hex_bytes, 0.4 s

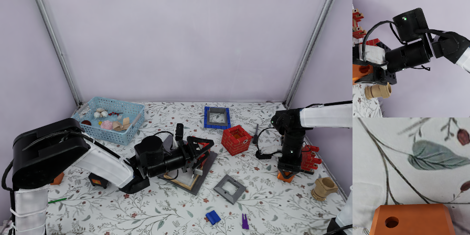R 407 644 461, 17 98 -8, 45 0 89, 48. L 93 487 429, 94 -4 34, 6 -97 -25, 72. Camera 678, 0 64 77, 100 1 0

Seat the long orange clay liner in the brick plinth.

7E67B571B84782382CA1080080080080080080037E
